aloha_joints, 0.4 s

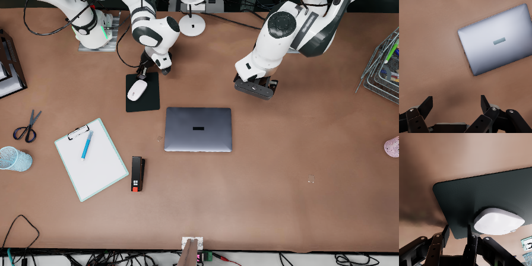R joints 25 23 36 -141 -43 120 11, 217 -277 18, 14 -57 -81, 99 0 17, 37. L joints -33 -1 -2 -129 -1 128 -14, 420 225 225, 0 0 -100, -36 -93 0, 88. Camera 858 28 1039, -31 0 -95, -1 100 0
[-0.576, -0.023, -0.031, -2.250, -0.016, 2.229, -0.252, 0.99, 0.440, 0.394, 0.621, -2.469, -0.754, 2.103, 0.193, 0.42]

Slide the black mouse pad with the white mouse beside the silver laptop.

[-0.577, -0.024, -0.031, -2.252, -0.016, 2.230, -0.252, 1.00, 0.416, 0.424, 0.612, -2.448, -0.753, 2.114, 0.145, 0.42]
